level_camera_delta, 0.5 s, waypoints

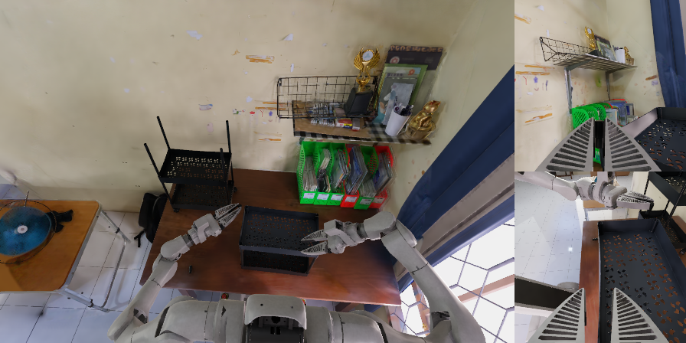R 214 1018 425, -70 71 7, 12 3 99, 39. L -71 1036 613, 81 -11 58, 59 9 -80, 12. Camera 1389, 1 78 62, 100 -2 0

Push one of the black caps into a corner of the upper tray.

R498500499500500500501 L529495518503490480493
